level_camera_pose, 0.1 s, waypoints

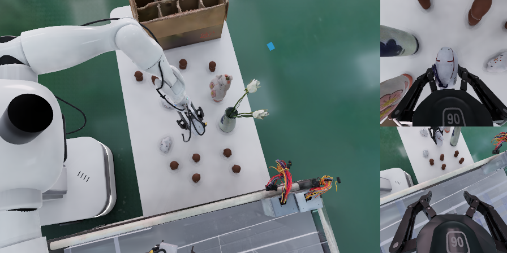R -40 995 -146, 20 85 48, 98 -13 -17, 95. L 20 1293 334, 22 97 -12, -85 13 -51, 61. Camera 1333, 0 97 24, 100 0 0
R490749214520585548598487483095 L505823334522597488415513449061

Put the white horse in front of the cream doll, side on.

R490748214519586548598487484094 L505822337522597488415513449021
